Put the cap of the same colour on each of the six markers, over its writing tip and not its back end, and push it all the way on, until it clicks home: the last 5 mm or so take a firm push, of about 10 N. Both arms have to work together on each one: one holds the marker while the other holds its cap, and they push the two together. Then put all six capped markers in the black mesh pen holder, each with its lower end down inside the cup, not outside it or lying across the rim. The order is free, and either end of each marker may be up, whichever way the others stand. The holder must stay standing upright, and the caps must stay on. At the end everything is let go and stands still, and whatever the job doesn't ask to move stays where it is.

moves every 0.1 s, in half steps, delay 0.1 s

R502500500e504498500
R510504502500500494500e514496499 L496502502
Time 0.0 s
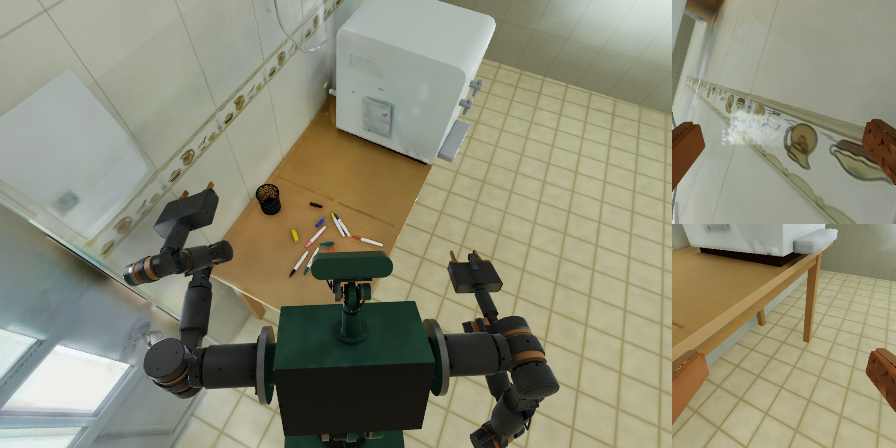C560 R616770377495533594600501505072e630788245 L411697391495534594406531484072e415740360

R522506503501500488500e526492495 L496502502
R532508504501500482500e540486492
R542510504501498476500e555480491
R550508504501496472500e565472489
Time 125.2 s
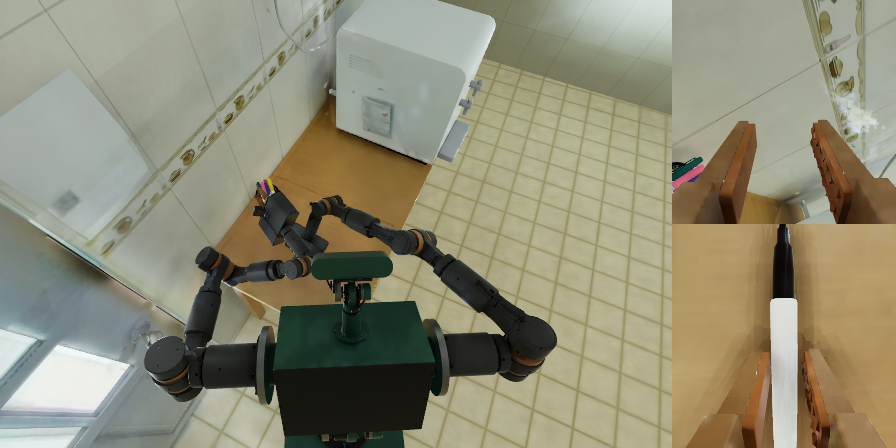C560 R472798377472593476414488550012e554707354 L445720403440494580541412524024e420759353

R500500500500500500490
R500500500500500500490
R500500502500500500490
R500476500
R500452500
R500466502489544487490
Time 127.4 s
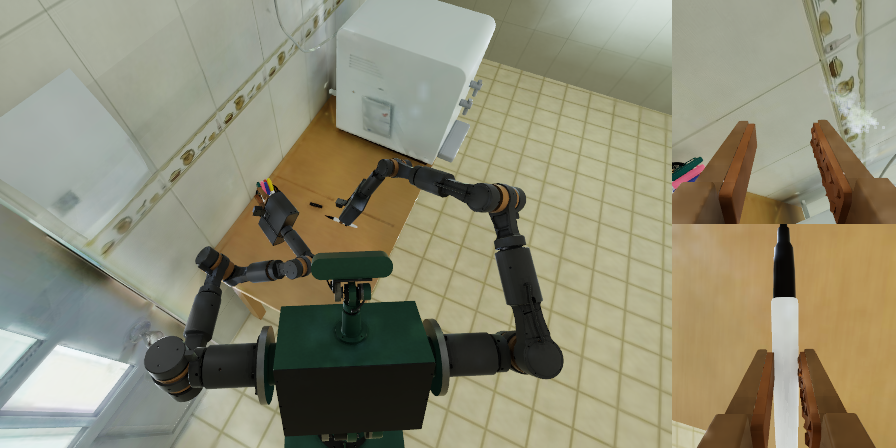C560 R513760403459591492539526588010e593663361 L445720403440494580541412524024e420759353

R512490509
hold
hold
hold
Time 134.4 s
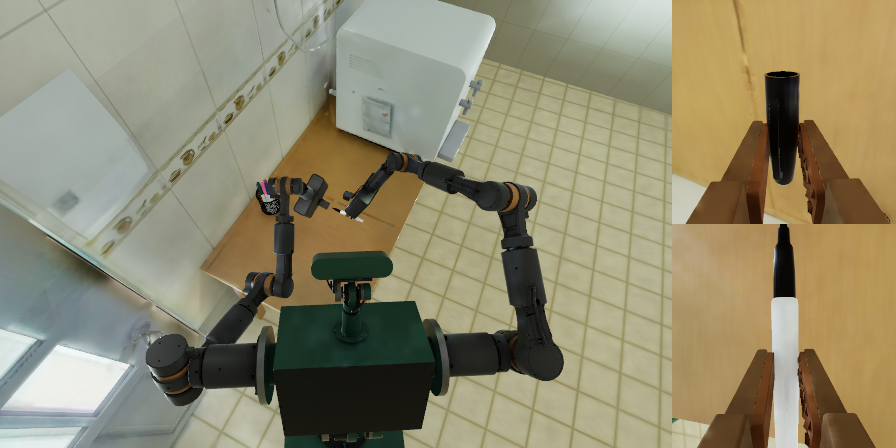C560 R517757406459591494544525586010e597660359 L491773428519589541453545424012e462754338

L514454461523496481490
L516452461523496481490
L514452461525496481490
L509468470517498487490
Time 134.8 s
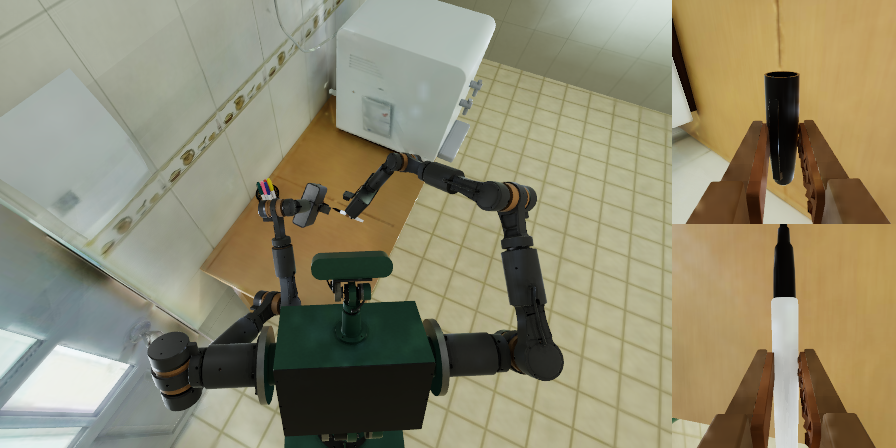C560 R517757406459591494544525586010e597660359 L494761420529576558464565433012e467763327

L507482482510498492490
L502492492504498496490
hold
hold
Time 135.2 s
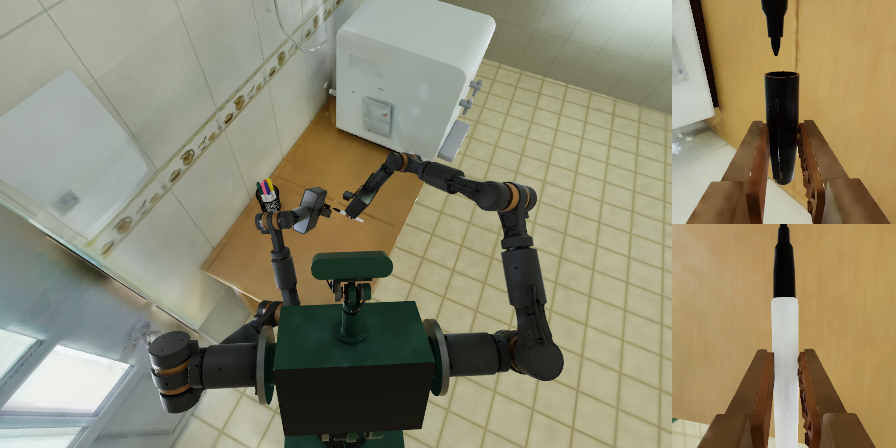C560 R517757406459591494544525586010e597660359 L495758417532571563468571437012e470766321

hold
R500502500 L504498500
R500502498 L506500498
L510500494
L512500493
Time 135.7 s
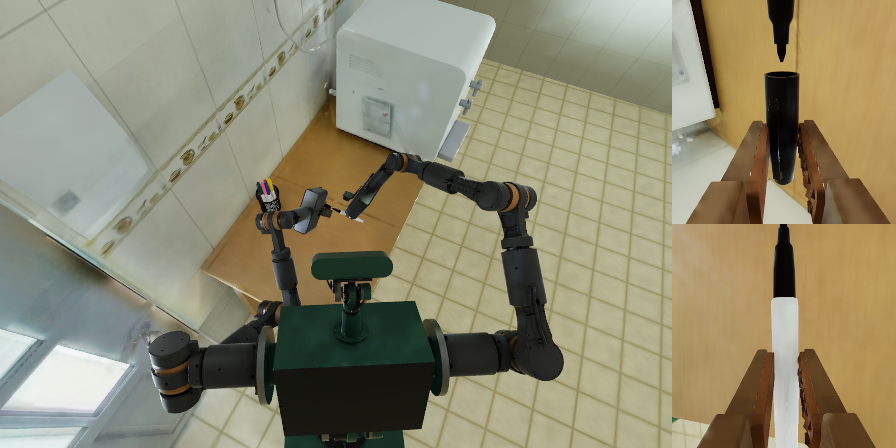C560 R517757405459591494544525586010e597660359 L496758416532571563468571437012e470766320

L512500493
L510500494
L510500496
L508500496
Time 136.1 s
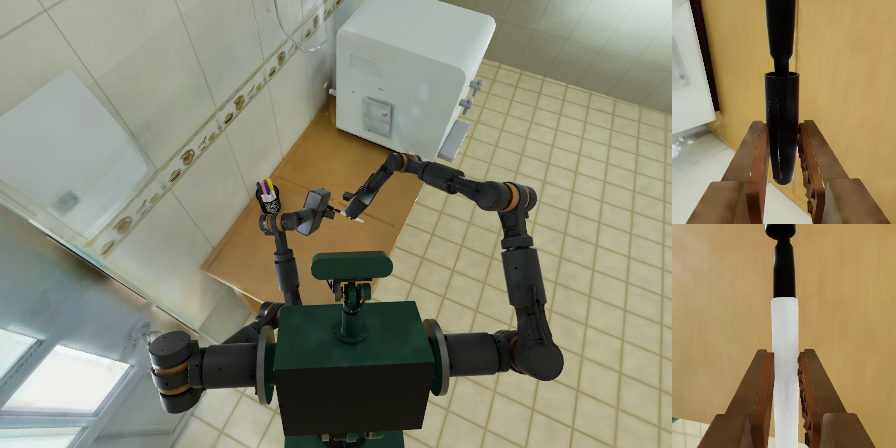C560 R517757405459591494544525586010e597660359 L498758415532571563468571437012e471766319

L506500496
R496500502 L506500496
R494500504 L506500496
R494500502 L506500496
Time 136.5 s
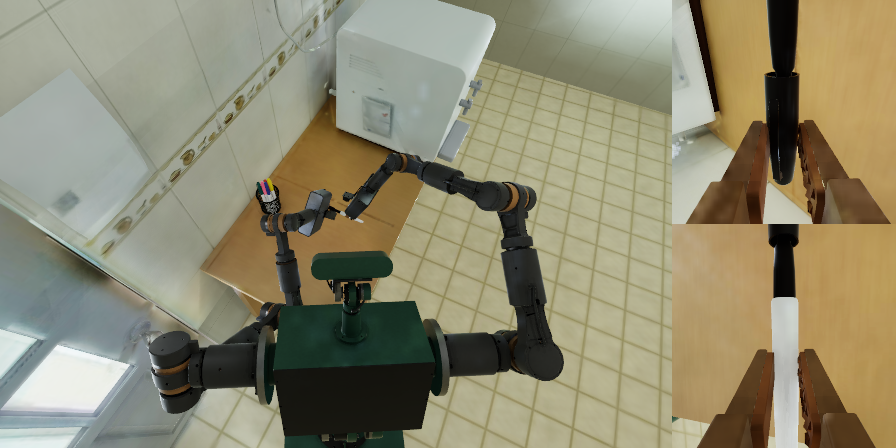C560 R516757405459591494543526586010e596660359 L499758414532571563468571437012e472765318

R494502502 L506500498
R496502502 L504500498
R496500502 L504500496
R496500502 L504500498
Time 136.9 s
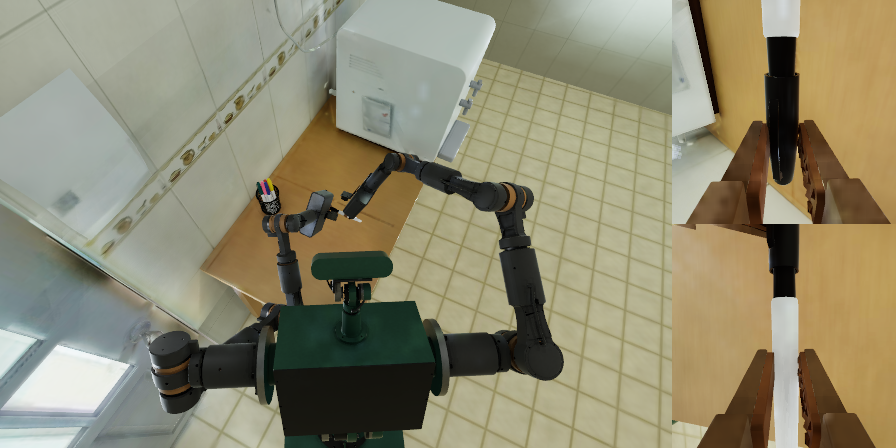C560 R515757406459591494544525586010e595660360 L500758414532571563468571437012e472765318

R496500502 L504500498
R496500502 L504500498
R496500502 L506500498
R496500502 L506500496
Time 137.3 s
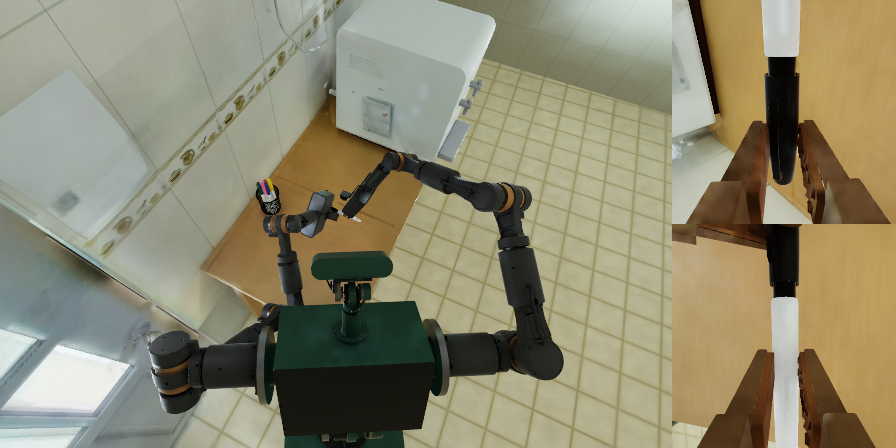C560 R514757406459591494544526586010e594661360 L501758413532571563468571437012e473765317

R496500502 L506498496
R494500502 L506498498
R494502504 L506498498
R496502502 L504500498
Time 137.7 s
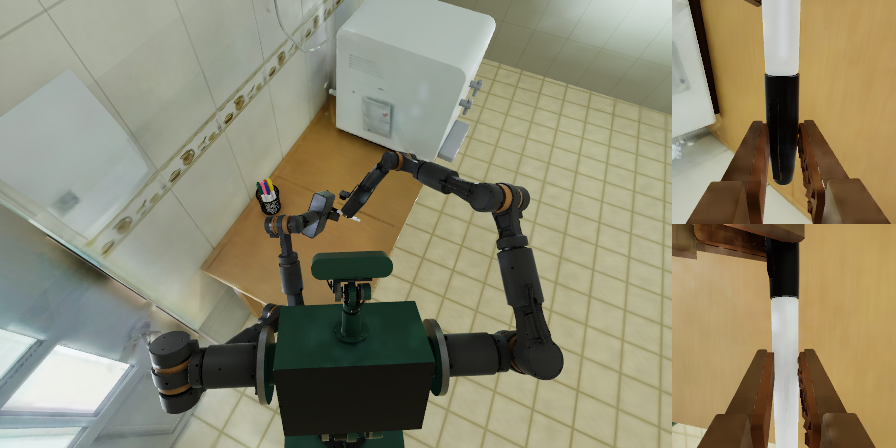C560 R514757406459591494544526586010e594662360 L502758413532571563468571437012e473765317

L504500498
L504498498
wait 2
R500500500500500500516
R500500500500500500516
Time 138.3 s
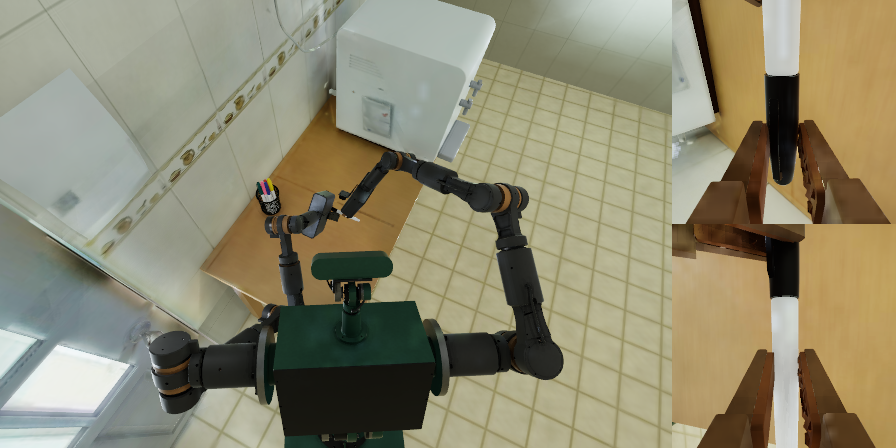C560 R513757406459591494543525586012e593662360 L502758413531571563468571437012e473765316

R500500500500500502511 L504498498
hold
hold
hold
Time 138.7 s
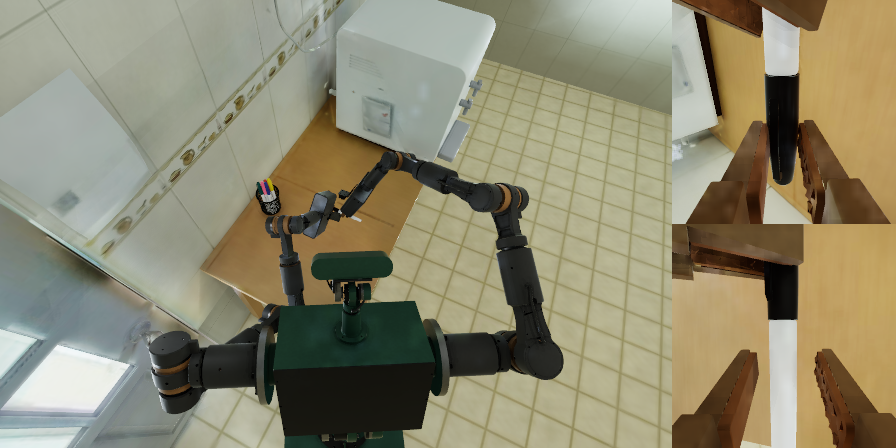C560 R513757407459591494544525586025e594661360 L503757413533570563468571437012e474765316

R514468503
R528436505
R532426505
R534426508
R520458505
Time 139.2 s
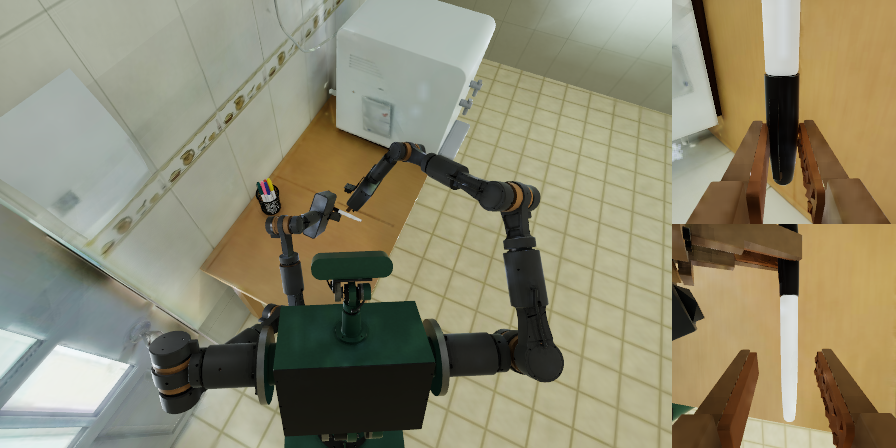C560 R518746407459591493543527586025e597657357 L503757413533570563468571437012e474765316

R504488504
hold
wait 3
L494500506504502502490e494504502
L475496521512504509490e479512511
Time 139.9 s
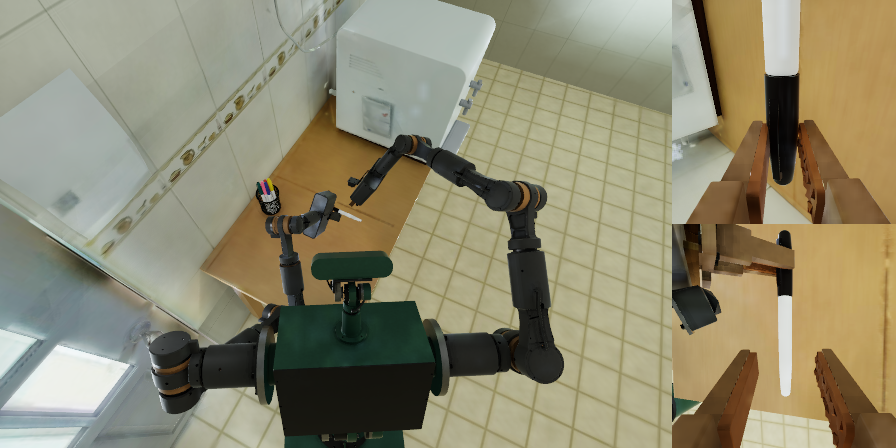C560 R520741408458591494544526586025e599654356 L503757413533570563468571438012e473766317

L452494540521508517490e461522522
L429490557529512527490e441530529
L411486564534516536490e424534534
L397480567540518542490e406540536
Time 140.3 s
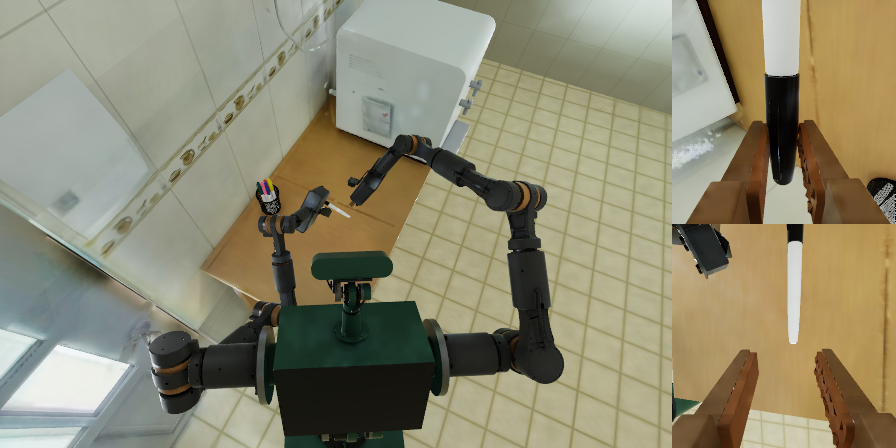C560 R520741408458591494544526586025e599654356 L492756422528563573452575454012e463771321

L387476565542518550490e392540535
L387472559541518556490e386534531
L383472551539518558490e377530524
L388470539537518560490e375524518
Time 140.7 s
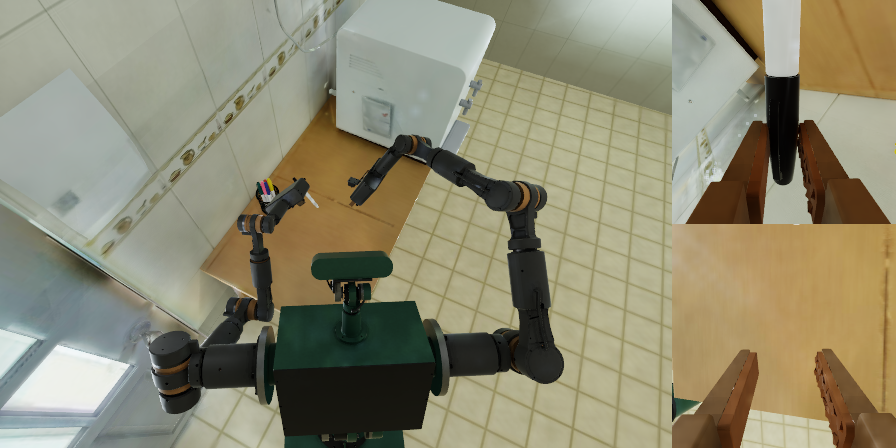C560 R520741408458591494544526586025e599654356 L470750435519546587421559486012e441778328

L401470529533516558490e381516510
L411472520529514555490e388510505
L421476512526512551490e400506499
L438482507518508541490e420502496
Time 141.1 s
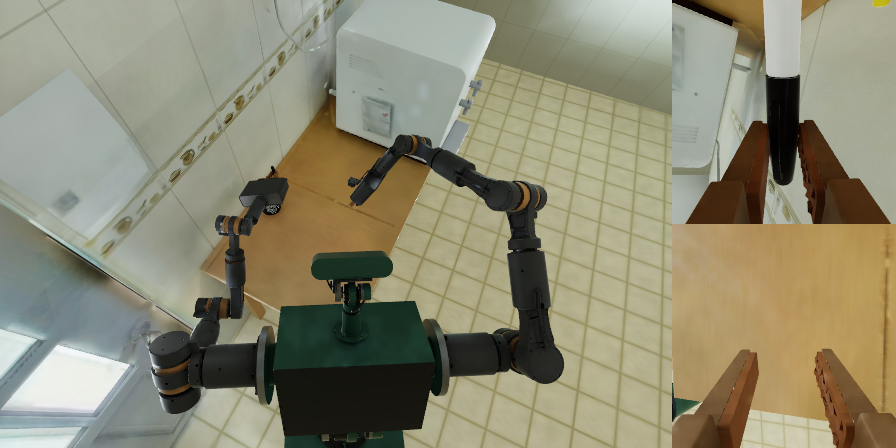C560 R520741408458591494544526586025e599654356 L450743441514530594403521508012e417782330

L454486504513506531490e440498495
L474492501507504518490e464500496
L490498500504502506490e486500497
hold
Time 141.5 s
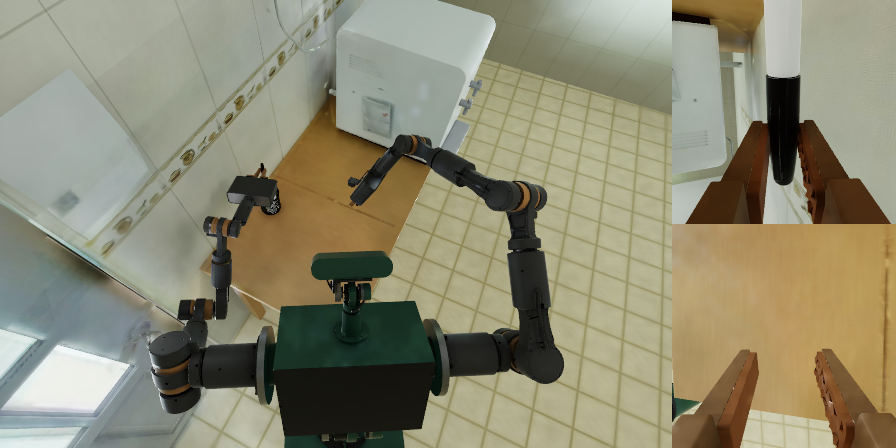C560 R520741408458591494544526586025e599654356 L442740442513524596401501513012e406782329

hold
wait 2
L500516502e500506492
L498556504e496522468
L498600500e489538441
